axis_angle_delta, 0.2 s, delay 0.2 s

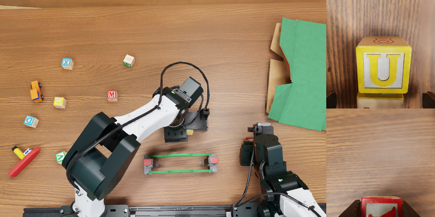R 214 -230 25, 63 -2 -78, -4 -100 0, 29. L 264 1 22, 1 -11 -99, -100 0 -1, 71. Camera 37 37 882, 33 1 -94, -2 -100 -1

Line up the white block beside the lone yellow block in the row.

right rotation: -0.80 -0.13 -0.59 0.1; gripper: 1.2
left position: 2.1 -0.3 6.6; rotation: -0.58 -0.60 0.55 5.8; gripper: 7.2
